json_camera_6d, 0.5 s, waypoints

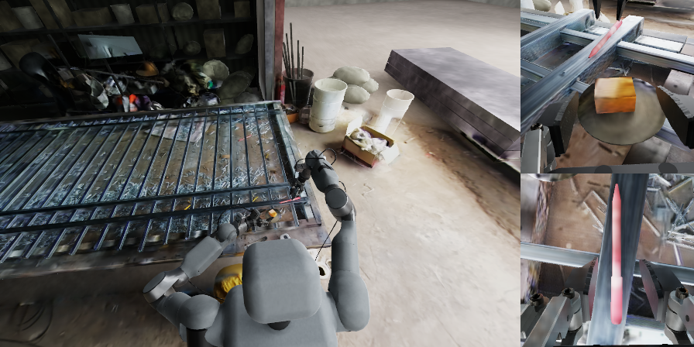R 196 142 1293, -30 73 62, -27 -68 68, 38. L 51 237 1220, 73 -18 66, 64 54 -55, 65. Camera 1153, -3 -70 -71
{"right": {"position": [0.196, 0.142, 1.293], "rotation": [-0.916, -0.040, -0.400, -0.267, -0.685, 0.679], "gripper": 0.038}, "left": {"position": [0.051, 0.237, 1.220], "rotation": [0.257, -0.825, -0.503, 0.637, 0.536, -0.554], "gripper": 0.065}}

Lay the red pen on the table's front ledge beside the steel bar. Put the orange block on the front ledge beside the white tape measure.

{"right": {"position": [0.191, 0.160, 1.308], "rotation": [-0.918, -0.042, -0.394, -0.261, -0.684, 0.682], "gripper": 0.030}, "left": {"position": [0.068, 0.242, 1.243], "rotation": [0.259, -0.825, -0.502, 0.635, 0.537, -0.555], "gripper": 0.062}}
